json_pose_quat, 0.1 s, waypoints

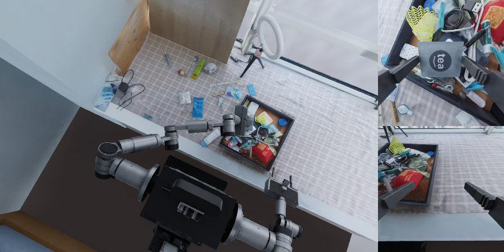R 316 -407 135, 78 -1 -62, -1 -100 0, 92. L 499 -135 103, 29 -43 -86, -94 -30 -17, 76. Camera 99 51 1408, 18 9 -98, 43 -90 0
{"right": {"position": [0.316, -0.407, 0.135], "rotation": [0.001, 0.900, -0.005, 0.435], "gripper": 0.092}, "left": {"position": [0.499, -0.135, 0.103], "rotation": [0.085, 0.764, -0.587, 0.255], "gripper": 0.076}}

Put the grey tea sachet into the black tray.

{"right": {"position": [0.316, -0.407, 0.134], "rotation": [0.001, 0.901, -0.005, 0.434]}, "left": {"position": [0.501, -0.145, 0.090], "rotation": [0.085, 0.764, -0.586, 0.256], "gripper": 0.072}}
